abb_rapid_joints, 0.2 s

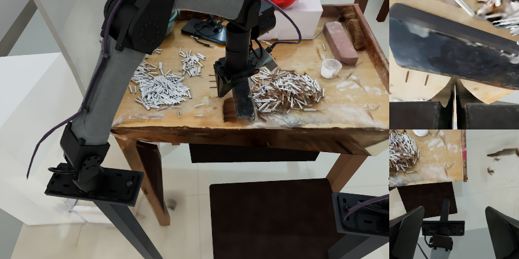R joints -11 85 111 -88 -5 -11, 273 -357 320, 48 -2 -88, 1 -100 2, 87. L joints -42 132 103 -62 0 19, 310 47 13, -1 0 -100, -87 -49 0, 1. Camera -241 2 558, 60 15 -79, 15 -99 -7
T_ROB_R: MoveAbsJ [-11.0,85.0,111.0,-87.6,-4.5,-10.8], vmax, fine, tool0;
T_ROB_R: g_MoveTo 87.0;
T_ROB_L: MoveAbsJ [-41.7,132.1,103.4,-61.6,0.0,18.9], vmax, fine, tool0;
T_ROB_L: g_MoveTo 1.2;

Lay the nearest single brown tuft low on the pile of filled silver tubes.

T_ROB_L: MoveAbsJ [-41.3,125.5,101.4,-59.7,0.2,13.5], vmax, fine, tool0;
T_ROB_L: g_MoveTo 0.0;
